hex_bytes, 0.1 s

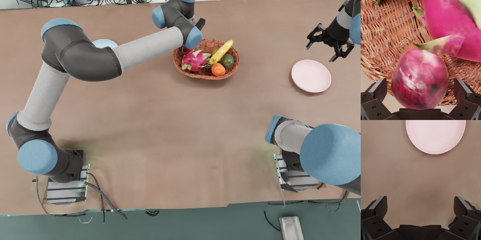R 522 672 532, 2 100 0, 76 -1 -65, 85. L 14 890 771, 0 100 0, -51 0 -86, 85. Camera 985, -1 93 36, 100 1 0

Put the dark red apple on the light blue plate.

8008008008008008000047FE8048228008008000CB
